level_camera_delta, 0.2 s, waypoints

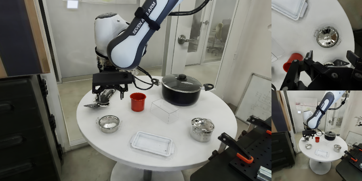R -101 356 610, -3 99 16, -98 0 -18, 88. Camera 519, 1 45 89, 100 -2 0

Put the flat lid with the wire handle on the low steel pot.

done
